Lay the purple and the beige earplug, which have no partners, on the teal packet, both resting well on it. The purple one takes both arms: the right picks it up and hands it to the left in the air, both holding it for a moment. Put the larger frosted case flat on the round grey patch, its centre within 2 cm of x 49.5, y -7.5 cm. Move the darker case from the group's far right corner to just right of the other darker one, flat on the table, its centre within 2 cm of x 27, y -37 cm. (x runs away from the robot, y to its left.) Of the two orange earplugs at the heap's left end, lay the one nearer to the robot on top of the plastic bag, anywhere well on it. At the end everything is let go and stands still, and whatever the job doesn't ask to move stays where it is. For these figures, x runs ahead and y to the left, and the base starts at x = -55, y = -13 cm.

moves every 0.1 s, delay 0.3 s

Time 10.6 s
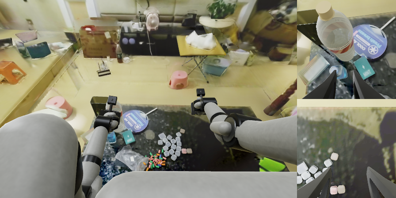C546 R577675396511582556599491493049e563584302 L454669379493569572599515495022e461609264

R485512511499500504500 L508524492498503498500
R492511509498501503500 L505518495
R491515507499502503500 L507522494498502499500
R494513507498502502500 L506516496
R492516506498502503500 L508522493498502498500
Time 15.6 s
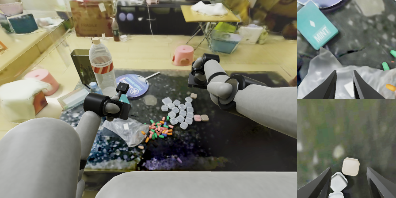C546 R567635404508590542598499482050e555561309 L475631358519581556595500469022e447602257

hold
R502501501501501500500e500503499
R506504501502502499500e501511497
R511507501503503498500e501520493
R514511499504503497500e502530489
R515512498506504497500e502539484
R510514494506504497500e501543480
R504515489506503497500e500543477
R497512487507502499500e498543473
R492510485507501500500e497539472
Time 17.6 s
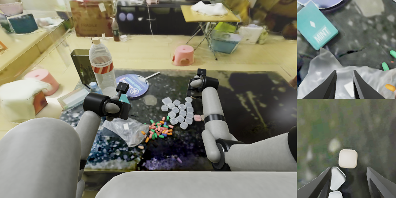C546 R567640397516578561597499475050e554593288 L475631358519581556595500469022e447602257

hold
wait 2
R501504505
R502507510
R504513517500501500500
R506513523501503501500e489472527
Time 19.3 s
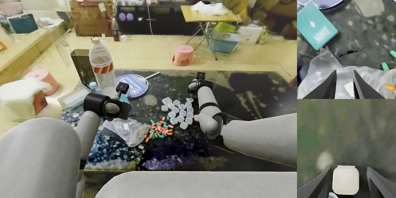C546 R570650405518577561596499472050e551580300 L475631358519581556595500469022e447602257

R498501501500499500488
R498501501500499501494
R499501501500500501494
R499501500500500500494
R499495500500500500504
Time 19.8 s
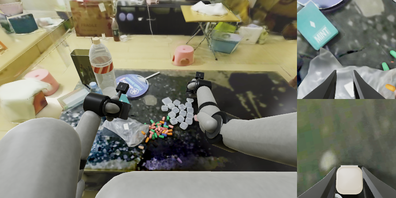C546 R569650405518577561596499473034e550580300 L475631358519581556595500469022e447602257

R499490500
R501479497500498500500
R501471493500495500500
R507481481500489500500e502534471
R511497469500484500500e518540462
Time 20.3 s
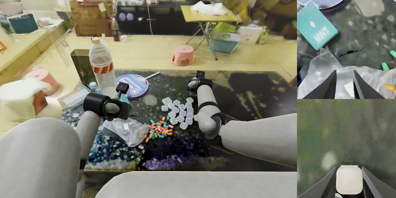C546 R569646405517578560596500473034e551584297 L475631358519581556595500469022e447602257

R520512458498483499500
R523515456497482498500
R519510460498481499500
R516505463499481499500
R516504464499480499500
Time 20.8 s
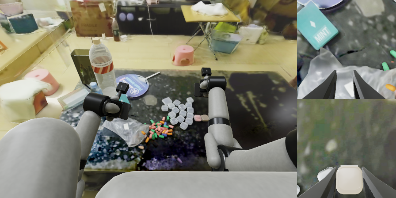C546 R573640392500577563600500500034e559597282 L475631358519581556595500469022e447602257

R514505463499480499500
R510506476499488499500
R508505479499490499500
R506500480500488500500
R511501478500488499500
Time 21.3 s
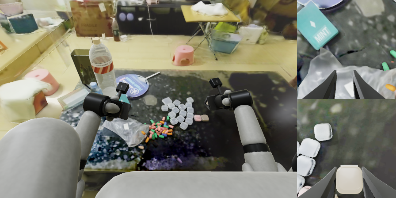C546 R580641376483578560596499529034e580602265 L475631358519581556595500469022e447602257

R508505485499493500500
R503503488500494501500
R503500489500494500500
R506500488500494499500
R503502490500495500500
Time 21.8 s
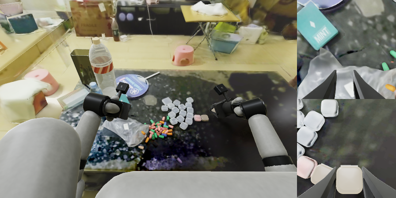C546 R582641369473578557590500544034e589600257 L475631358519581556595500469022e447602257

R502501491500495501500
R501501493499496501500
R503500493500497500500
R502500493500496500500
R502501493500496500500
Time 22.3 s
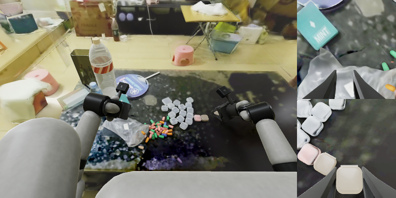C546 R584642365469578554586499551034e592599253 L475631358519581556595500469022e447602257

R500501496
hold
hold
hold
hold
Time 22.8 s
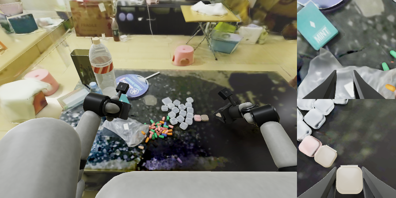C546 R585642363468578553584498554034e594599251 L475631358519581556595500469022e447602257

hold
hold
hold
R500504499
R500507498
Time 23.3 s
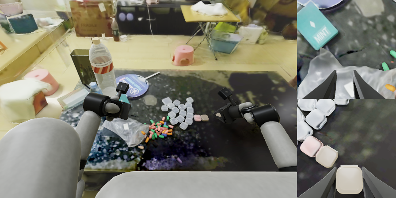C546 R585641363467578553584499554034e594599251 L475631358519581556595500469022e447602257

R501514496499501501500
R500519496
R501519496
R501516498
R501511501
R499509501
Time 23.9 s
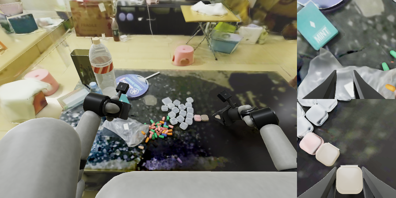C546 R585646361466578553583500555034e594599250 L475631358519581556595500469022e447602257

R499506501500500500514
R499504501500500500511
R500504500500501500507
R500503500
R500502501
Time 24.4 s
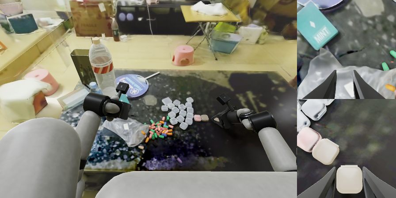C546 R585648361465578553583500555044e593600249 L475631358519581556595500469022e447602257

R500502501
R501497499
R502491497
R501483495
R499473497 Le495498502
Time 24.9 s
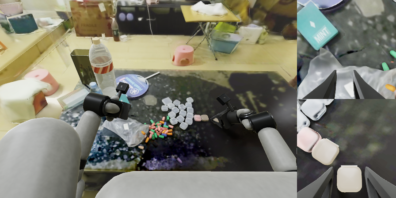C546 R585649361465577553584500555044e593600249 L475631358519581556595500469022e446602257

R485481504501500501513 L502501498e496499500
R472492511501500501513 L503502496
R466498515501501501508 L504503495500500501500
R467497517502502501500 L509504490499501501500
R471497518502503500500 L514507484498502500500
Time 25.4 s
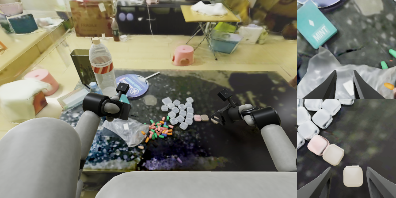C546 R577641362464577553584501554055e591600250 L475631357518581556595500469022e446602256

R468498517502502501500 L514509481498502500500
R479498512 L508507487
R480498513 L512508484499501501500
R476500515501502499500 L516509479498502502500
R465498517502502501500 L522512473497503501500
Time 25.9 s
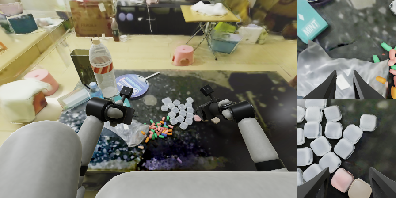C546 R562640368463574556585502553056e585602257 L480633351520582554594499467022e447603253

R478498512 L512508483
R480499512502502500500 L512508483499501501500
R475500514 L515509479498502502500
R466499515501501501500 L520510474498503501500
R476496513 L512508482e510505485
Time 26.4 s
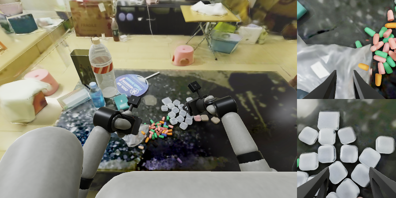C546 R551640374466573559586500550056e577604263 L487637343519584551593501464022e450605247

R485497512502502500500 L509506487499501501500e511505488
R485500509 L511506487
R482500508 L513504488
R486497508 L508504490499501500500
R491497508502501500500 L505503493
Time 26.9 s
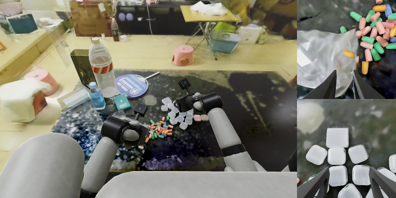C546 R539641379465572560587501549056e570604268 L494640333519586548592502461022e453606242

R493499506 L504502495
R496501503 L503502496
R496501503 L503502496
R495499504 L503502496
R492498505 L504503495499501500500
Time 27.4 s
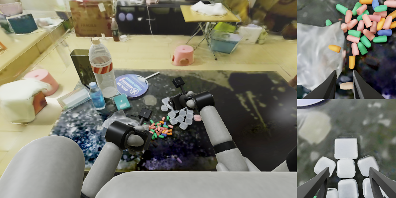C546 R534640382465571561588502548056e566603270 L497642329520586546591501459022e454607239

R493498505 L504502496
R496499504 L503501498e504502497
R499499502 L502501499
L502500499
L503500499
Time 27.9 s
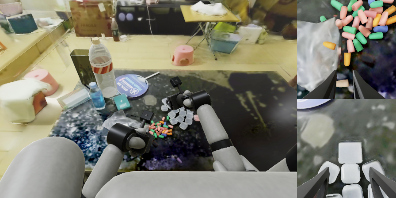C546 R531640383465571561587502548056e565603271 L497643328519587546591502459022e454607238

L502500499
L502501499
hold
hold
hold
hold
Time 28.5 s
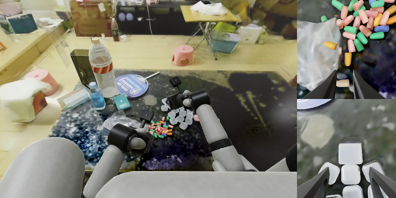C546 R531640383465571561588501548056e564603272 L498643328520587546591501459022e455607238

hold
L502502502
L503504503500501500500
L502504504
L501506505500501501500
L502506506
L502505505500501501500
L501505505501501501500
L502505507501502500500
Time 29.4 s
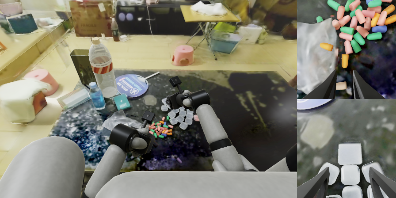C546 R531640383465571561588501548056e564603272 L499644329520587545591501458022e455607239

L501506505
L501506505e505502502
L502507505e506502502
L500507504500501501500
L500507503
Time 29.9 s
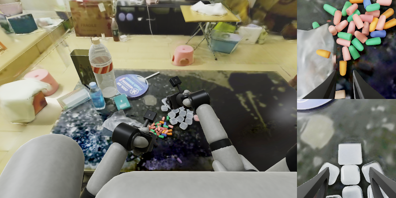C546 R531640383465571561588501548056e564603272 L501646331522586545589501455022e455607241

L500508504
L500508502
L499508501
L499508502
L498509501
